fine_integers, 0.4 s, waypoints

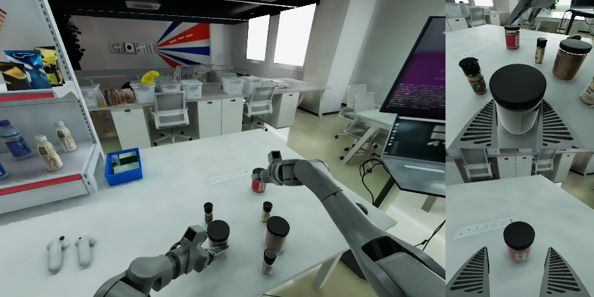R 763 -192 150, 76 4 -65, 5 -100 1, 115. L 472 40 61, 66 -50 -57, -61 -80 0, 85. Base. Camera 46 26 716, 87 -1 -49, 0 -100 1
76323,-19224,14986,-28412,-777,-12996,11477,47181,4020,6100,24086,-8093,12678,8502,0,0,0

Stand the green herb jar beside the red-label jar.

76275,-19259,14967,-28413,-761,-12980,11652,47342,4150,11593,24110,-8125,12814,5478,0,0,1
